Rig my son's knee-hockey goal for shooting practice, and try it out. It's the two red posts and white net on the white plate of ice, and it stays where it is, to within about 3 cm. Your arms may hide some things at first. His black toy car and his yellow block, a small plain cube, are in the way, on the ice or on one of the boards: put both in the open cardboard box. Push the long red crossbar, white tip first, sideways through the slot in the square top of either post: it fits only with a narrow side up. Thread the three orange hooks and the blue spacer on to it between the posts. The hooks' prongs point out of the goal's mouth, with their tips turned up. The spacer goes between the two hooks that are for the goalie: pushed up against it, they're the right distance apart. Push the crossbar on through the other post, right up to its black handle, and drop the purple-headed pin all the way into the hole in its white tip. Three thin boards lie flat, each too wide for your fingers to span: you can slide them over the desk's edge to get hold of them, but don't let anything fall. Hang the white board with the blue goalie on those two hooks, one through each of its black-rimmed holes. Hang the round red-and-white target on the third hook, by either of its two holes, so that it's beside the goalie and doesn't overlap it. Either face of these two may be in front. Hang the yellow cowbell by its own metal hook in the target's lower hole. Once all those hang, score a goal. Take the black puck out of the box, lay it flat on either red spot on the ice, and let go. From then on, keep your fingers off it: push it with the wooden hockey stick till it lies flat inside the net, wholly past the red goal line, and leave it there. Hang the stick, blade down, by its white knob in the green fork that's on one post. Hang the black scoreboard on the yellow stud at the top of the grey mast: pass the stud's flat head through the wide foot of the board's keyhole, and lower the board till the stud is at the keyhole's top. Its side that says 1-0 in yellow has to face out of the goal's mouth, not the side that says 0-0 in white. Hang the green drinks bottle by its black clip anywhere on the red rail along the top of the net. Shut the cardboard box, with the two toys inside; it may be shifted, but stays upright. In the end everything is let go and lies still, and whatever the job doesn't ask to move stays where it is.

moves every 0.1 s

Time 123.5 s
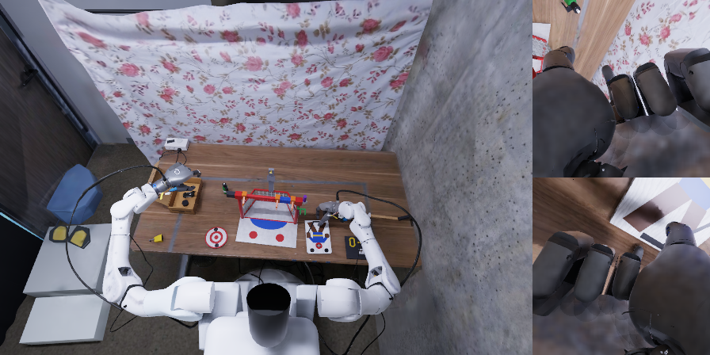C555 R565850421478591466495465407041e604778320 L414775435517590539536457583042e375756312

R500501491
R501501486
R502501483
R502502480
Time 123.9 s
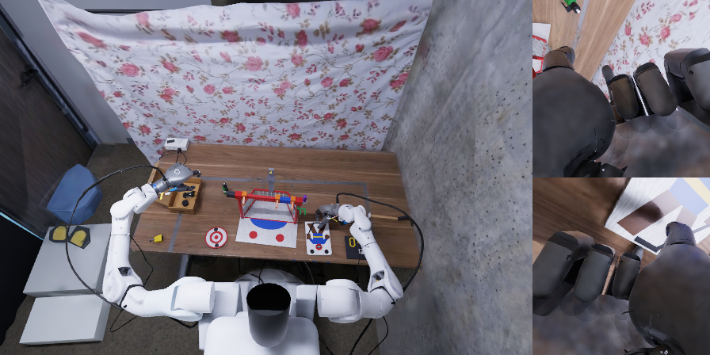C555 R564850416477592467495465406041e606778315 L414775435517590539536457583042e375756312

R502503478
R501504476
R501505475
R501506474
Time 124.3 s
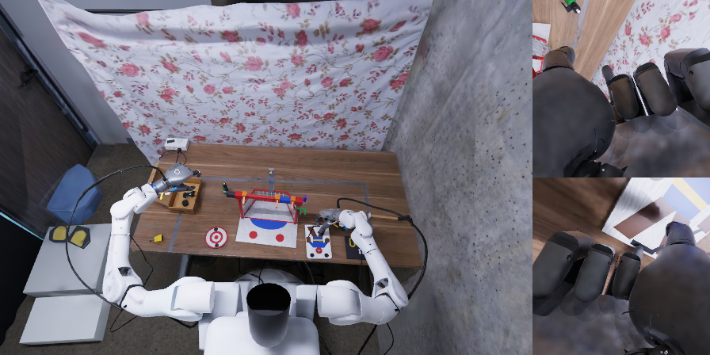C555 R564849409477592468495466406041e608777308 L414775435517590539536457583042e375756312

R501506474
R501506476
R501506477e508492484
R502506484e507493490
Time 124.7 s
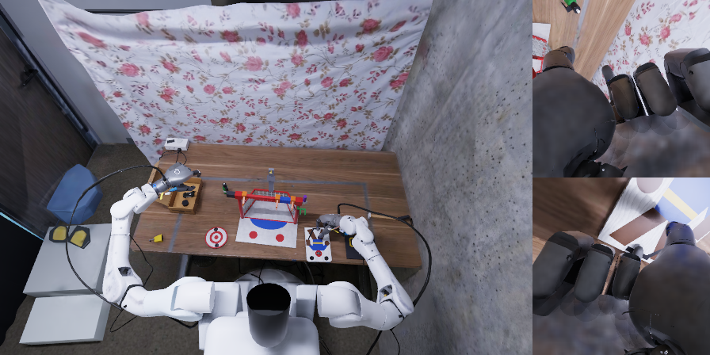C555 R563849403477592468495466406041e610776303 L414775435517590539536457583042e375756312

R503506490
R502505494
R502505494
R502505494
R502505495
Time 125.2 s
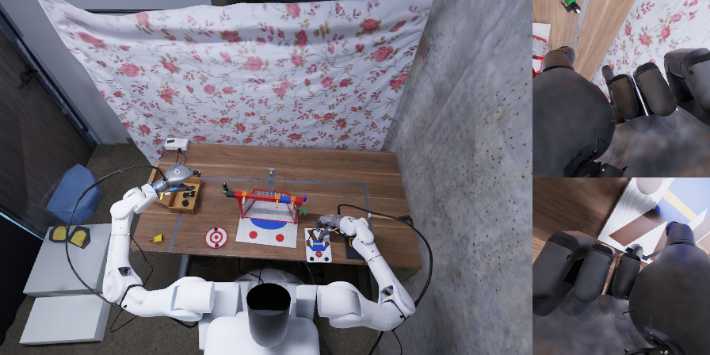C555 R563849402477592468495466406041e611775302 L414775435517590539536457583042e375756312

R502505495
R502505495
R502505496
R502505496
R502505496
R502505496
R502505496
R502505496
R502505496
R501499499
R500494503500500500500
R501495512
R501495521500500500500
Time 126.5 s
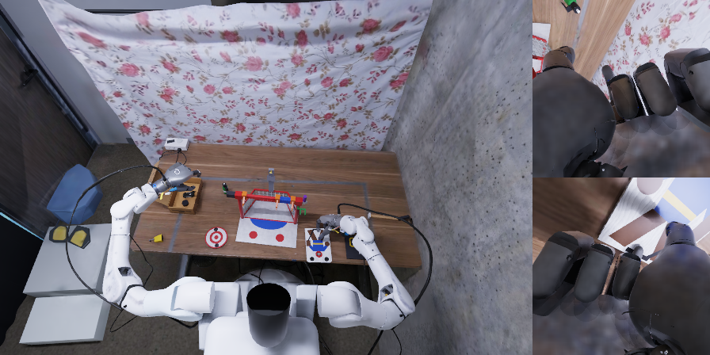C555 R564849403478591466495464407041e611775304 L414775435517590539536457583042e375756312

R501498522
R500501519
R500505512
R500509507
